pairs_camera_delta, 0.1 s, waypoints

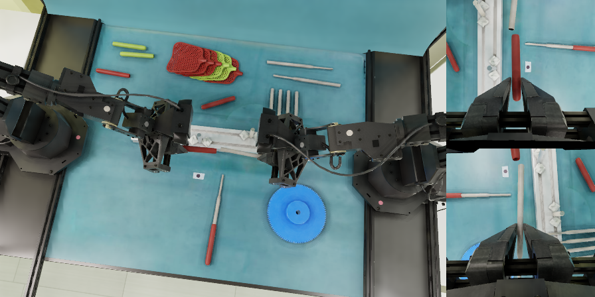R 91 17 766, -54 16 83, 16 -95 28, 8. L -89 -3 767, 53 30 79, -9 95 -30, 10. Camera 897, 1 -29 -96

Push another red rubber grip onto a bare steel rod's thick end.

R: position x=+3 y=+18 z=-10 rotation rx=+0.0 ry=+1.9 rz=+7.8 grip=-8 | L: position x=+8 y=+12 z=-8 rotation rx=+0.7 ry=-1.9 rz=-7.5 grip=-10
